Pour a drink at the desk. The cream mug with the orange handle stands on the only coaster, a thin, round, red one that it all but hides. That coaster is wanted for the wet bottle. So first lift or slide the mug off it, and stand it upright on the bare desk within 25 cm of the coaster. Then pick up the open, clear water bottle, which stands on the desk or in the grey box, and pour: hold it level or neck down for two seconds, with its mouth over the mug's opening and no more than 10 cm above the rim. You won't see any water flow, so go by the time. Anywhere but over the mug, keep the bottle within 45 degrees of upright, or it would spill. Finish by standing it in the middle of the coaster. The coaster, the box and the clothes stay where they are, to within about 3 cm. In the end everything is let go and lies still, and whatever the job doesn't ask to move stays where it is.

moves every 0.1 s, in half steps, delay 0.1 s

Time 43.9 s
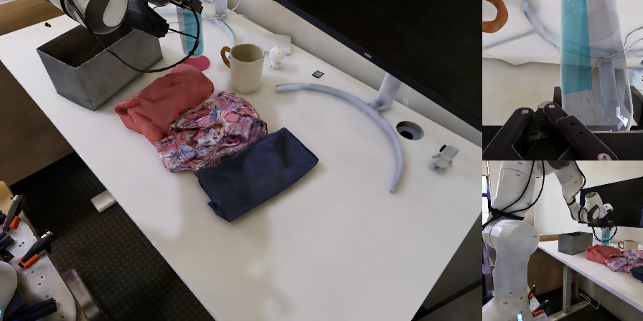C551 R472607465541563565416500554065e388530338

R509536490
R510532492
R509522495
R506510498
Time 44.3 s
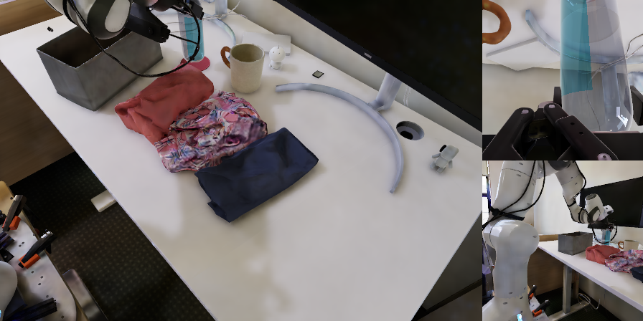C551 R473611464542564564416499555065e389531339

hold
R498494501
R498494501
R498494501
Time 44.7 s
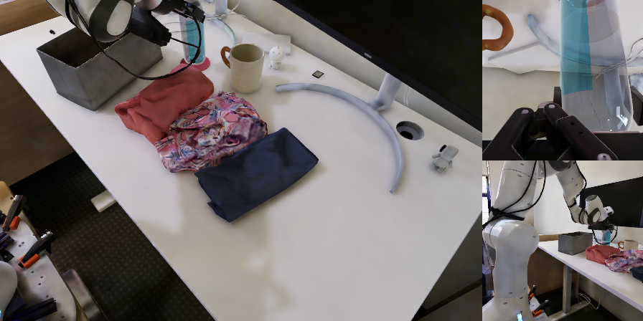C551 R474612464542565564417499556065e389531340

R500494500
R500494500
R500494500
R500496500
hold
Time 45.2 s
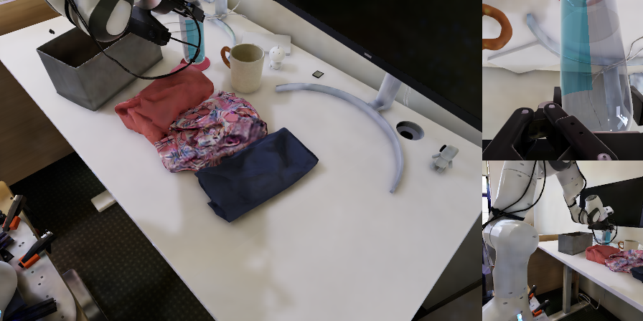C551 R473612464542564564417498556065e389531340

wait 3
R502508499
R503514503
R503518503
R506524504
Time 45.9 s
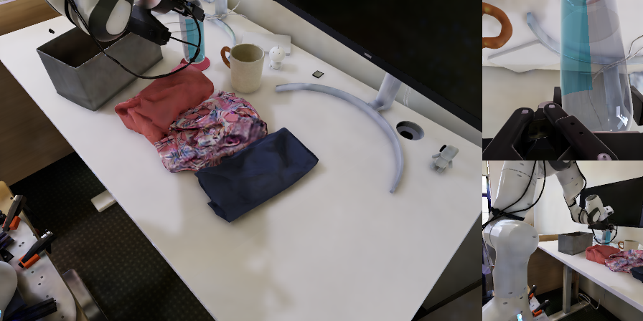C551 R474612464542564564417498556065e389531339

R506526504
R506524504
R506520504499498498523
R504514505499498498523
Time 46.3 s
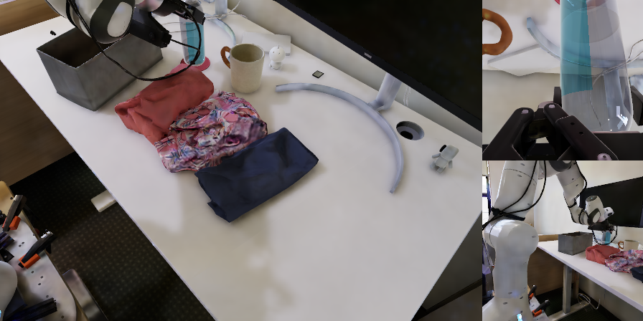C551 R474614464541565564417498556065e390532340

R504510505501498497523
R504512505501500497516
R503514503499500498508
R503516503
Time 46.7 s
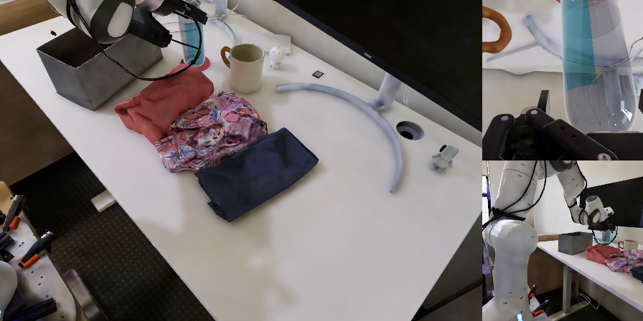C551 R474613464541564564417498556088e391532340

R503514503
R503510503
R503504501
hold
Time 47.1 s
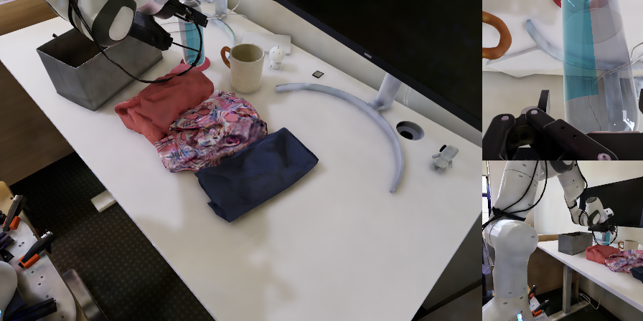C551 R474616465541565564417498555088e391532341

R503496501
hold
R490490484
R478484468
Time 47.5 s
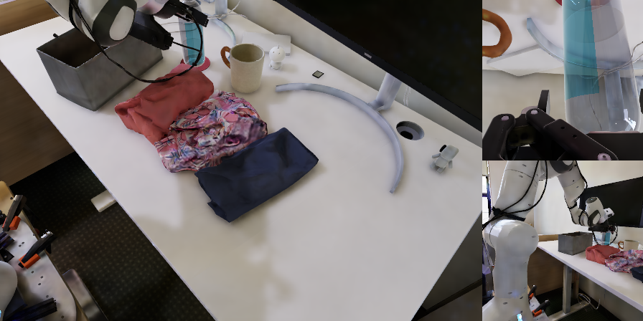C551 R474615465542564564417499556088e391532341

R463472445
R450462425
R454468430
R450466425
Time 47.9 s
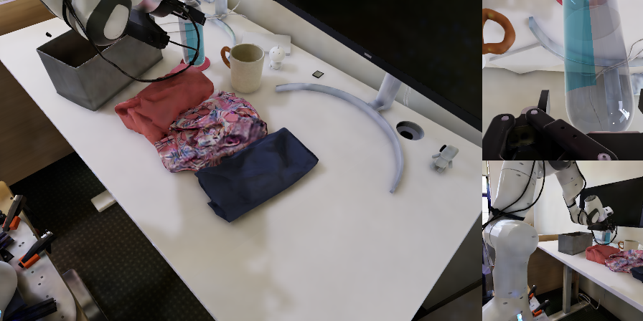C551 R472612462542564565417499556088e389530338

R450470426
R451474428
R460482442
R459482440
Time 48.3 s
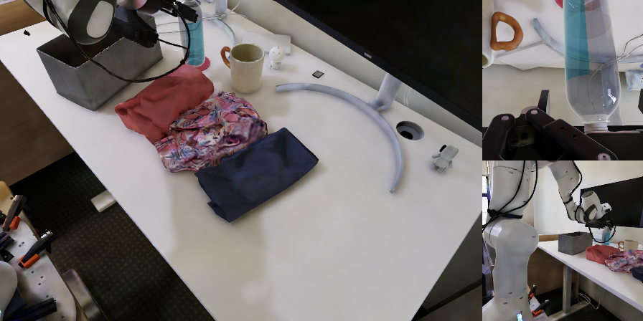C551 R468607455543563565417499556088e384526331

R457480439
R460484442
R462486448
R466492453495498504500
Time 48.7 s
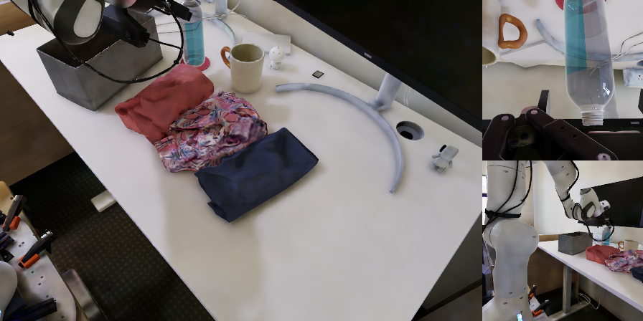C551 R465603450543562565417499556088e381524326

R471498460496500506500
R475502466496500506500
R477504472496500506500
R479506476495500504500
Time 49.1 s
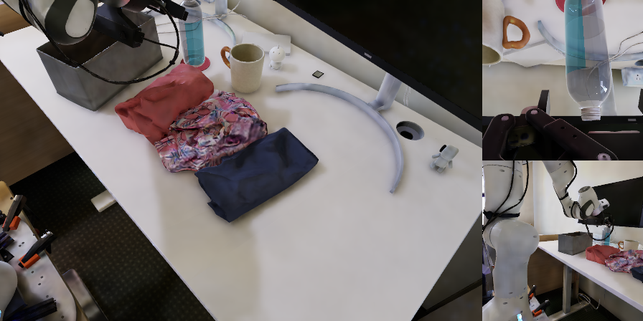C551 R464602448543562565417499555088e379523322

R481506477495500504500
R482506479495500504500
R484502480
R489500487
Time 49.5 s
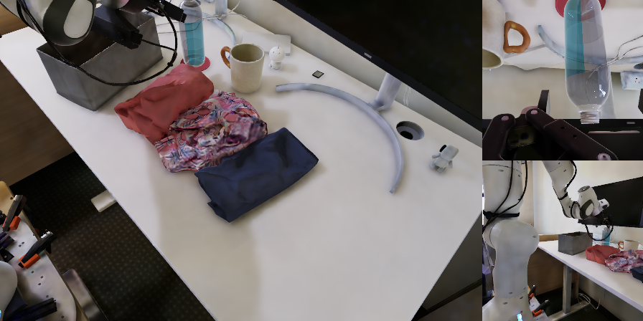C551 R463603446542564564417499555088e378523321

R493498492
hold
hold
R501502504
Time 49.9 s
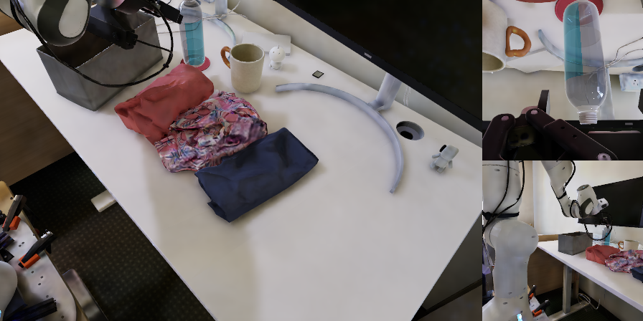C551 R461602444542565564417499555088e377522319

R502502506
R502502506
R504502505
R504502505
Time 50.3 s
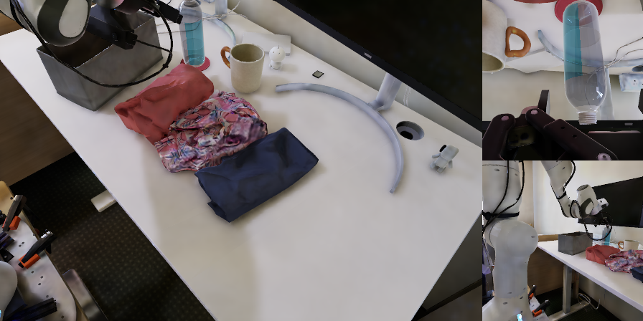C551 R461602444542565564417499556088e377522319

R504502505
R504502505
R504502505
R504500505
R504498505
R504498505
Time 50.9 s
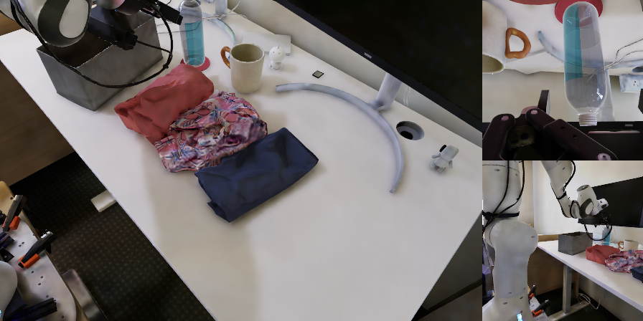C551 R461603444542565564417499556088e377522319

R504496505
R503498503
R503498503
hold
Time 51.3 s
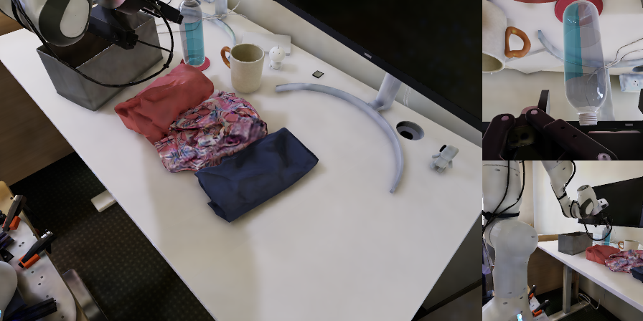C551 R461603445542565564417499556088e377522319

hold
hold
hold
hold
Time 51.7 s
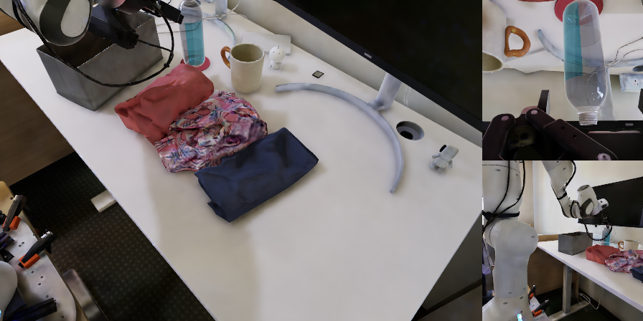C551 R461603445542565564417499556088e377522320

hold
hold
hold
hold
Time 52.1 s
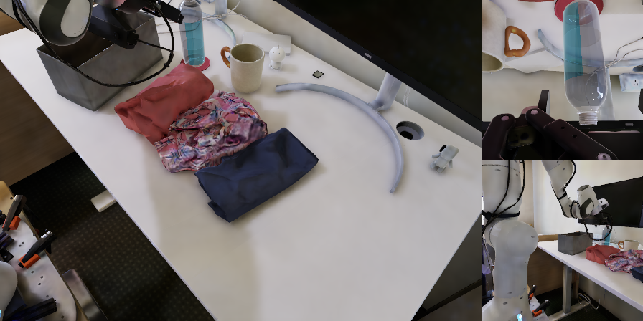C551 R461603445542565564417499556088e377522320

hold
hold
hold
hold
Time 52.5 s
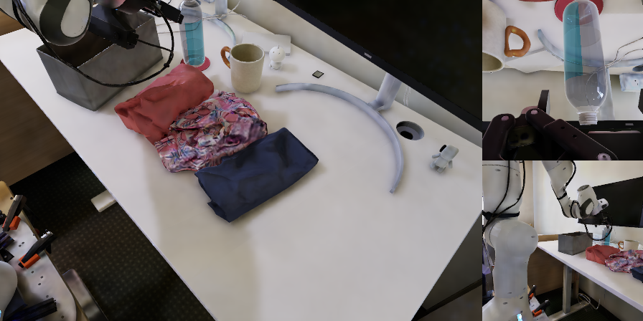C551 R461603445542565564417499556088e377522320

done
